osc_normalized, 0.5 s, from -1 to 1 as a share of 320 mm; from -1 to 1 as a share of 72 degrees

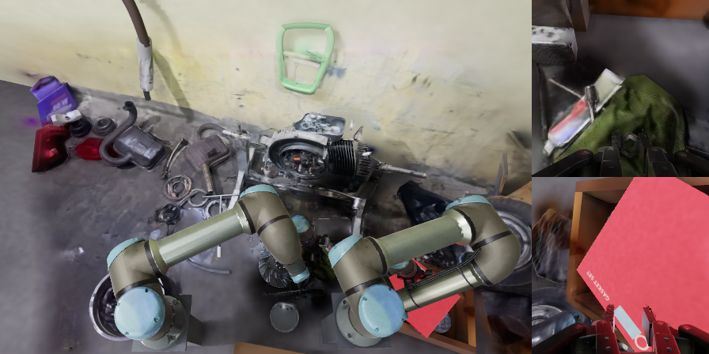R 182 -667 214, -8 -61 -79, 10 78 -61, 32. L 333 -286 70, -18 -44 -88, -95 30 4, 20. Camera -114 -8 1547, 52 -1 -85, -1 -100 0

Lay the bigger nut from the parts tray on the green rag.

[0.000, 0.000, 0.000, 0.000, 0.000, 0.000, 0.28, -0.002, -0.002, -0.008, 0.000, 0.000, 0.000, 1.00]
